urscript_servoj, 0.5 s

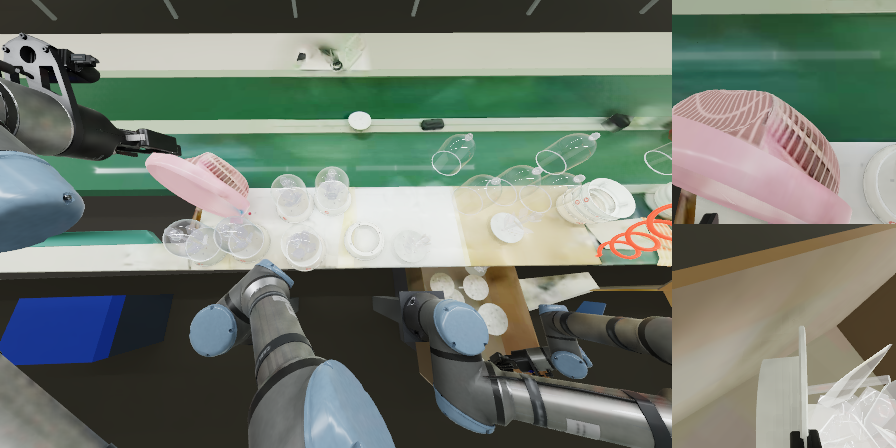R joints -183 -154 -102 -61 72 124, -235 -658 -263, -28 71 -65, 57 67 48, 4. L joints -44 -53 -111 -85 71 42, 370 373 418, 46 1 -89, 1 -100 -1, 88. Camera 87 7 766, 32 -1 -95, -2 -100 1
servoj([-3.1892, -2.6798, -1.7730, -1.0693, 1.2554, 2.1649]) # right
rq_move(243) # right
servoj([-0.7613, -0.9264, -1.9428, -1.4915, 1.2404, 0.7370]) # left
rq_move(0) # left

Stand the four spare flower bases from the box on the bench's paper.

servoj([-3.1114, -2.5164, -1.8203, -1.2013, 1.3122, 2.2204]) # right
rq_move(255) # right
